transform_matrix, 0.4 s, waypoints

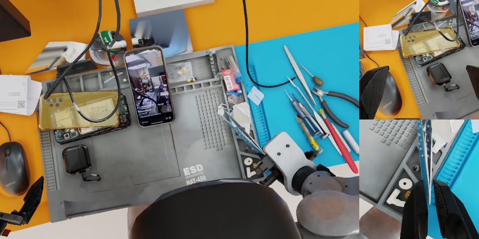R 116 -155 43, 53 29 -80, 49 -87 1, 9. L 162 273 173, 74 -33 -59, -38 -92 4, 82. Camera 104 18 698, 17 -4 -98, -21 -98 0
right matrix: 0.689 0.490 0.534 0.116 0.398 -0.872 0.286 -0.155 0.606 0.015 -0.795 0.043; gripper: 0.009
left matrix: 0.557 -0.383 0.737 0.162 -0.198 -0.923 -0.330 0.273 0.806 0.038 -0.590 0.173; gripper: 0.082

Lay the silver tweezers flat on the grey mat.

right matrix: 0.539 0.730 0.420 0.124 0.582 -0.683 0.441 -0.071 0.609 0.006 -0.793 0.044; gripper: 0.000
left matrix: 0.558 -0.383 0.737 0.162 -0.199 -0.923 -0.329 0.273 0.806 0.037 -0.591 0.173
